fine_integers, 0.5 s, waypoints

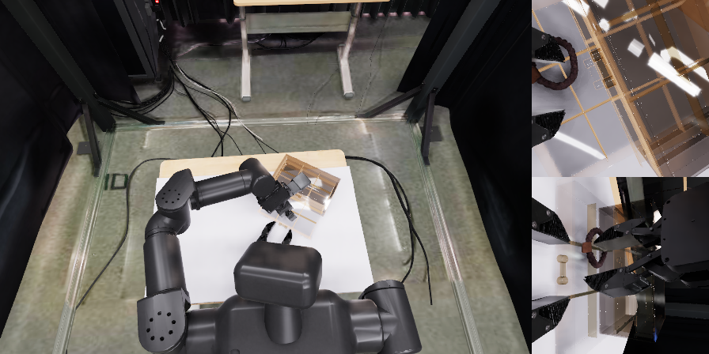R 365 -43 40, 82 -51 -27, -53 -85 0, 32. L 425 -68 55, 16 -25 -95, -84 -54 0, 21. Camera -22 34 1206, 46 -2 -89, -5 -100 0
36524,-4282,4009,21805,-6204,16585,3179,42451,-6760,5469,26027,-14242,3921,2145

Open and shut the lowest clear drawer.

37017,-4603,4007,21806,-6209,16567,0,42683,-5936,12345,25972,-14275,3931,2194
